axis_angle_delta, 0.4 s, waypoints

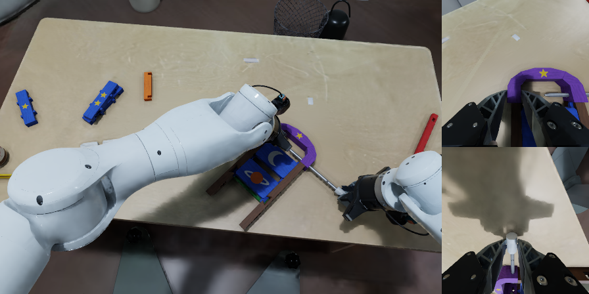R 434 -308 24, 18 24 -95, -81 59 0, 16. L 566 -128 29, 40 -29 -87, -59 -81 -1, 24. Camera 181 -62 745, 41 7 -91, 17 -99 0

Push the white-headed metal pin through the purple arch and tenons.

right position: 0.7 0.8 0.0; gripper: 0.0
left position: 0.0 0.0 0.0; rotation: -0.49 0.74 -0.47 0.1; gripper: 0.0
